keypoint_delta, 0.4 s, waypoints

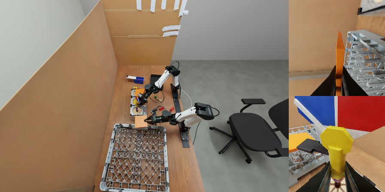R -63 858 552, -65 20 -73, -75 -1 67, 23. L 13 862 390, -99 14 -4, 14 99 1, 8. Camera 1060, 0 79 61, 100 0 0

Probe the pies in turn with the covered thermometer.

R496557498488531522523532491 L500500500499492500501508500
